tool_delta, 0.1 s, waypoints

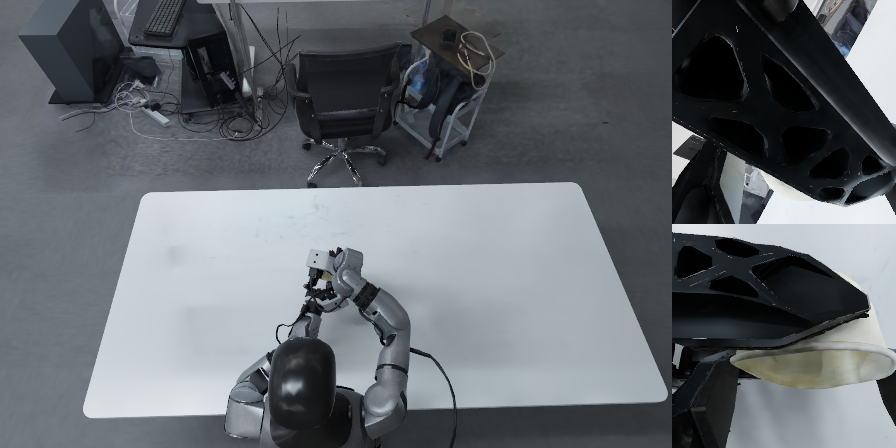R -17 1033 486, -26 93 28, 25 -22 94, 72. L -30 1028 488, 32 -6 95, 49 86 -11, 64. Camera 1196, -1 85 53, 100 1 0

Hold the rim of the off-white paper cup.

R494499493500500501503 L500501500499500499497
